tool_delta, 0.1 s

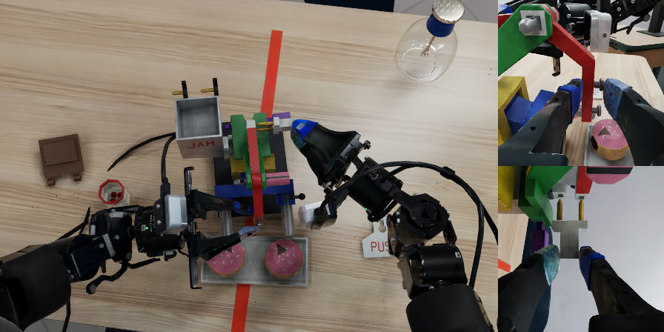R 64 721 298, -76 0 65, 0 -100 -1, 16. L 5 752 180, 99 -12 9, 9 0 -100, 19. Camera 895, 0 95 32, 100 0 0

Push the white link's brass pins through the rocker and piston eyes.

R503500503500501500485 L500500500500500500484
